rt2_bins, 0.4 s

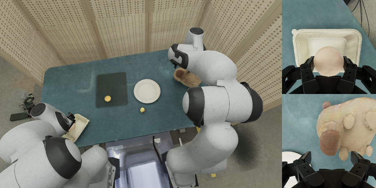R 571 -347 192, -1 0 -100, -48 -88 1, 81. L 275 428 105, 1 1 -100, -83 56 0, 56. Camera 2 -19 1063, 43 -3 -90, -10 -100 -1

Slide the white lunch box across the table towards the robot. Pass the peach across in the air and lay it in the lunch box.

0 129 128 100 128 129 120 26 129 127 104 128 128 128 205
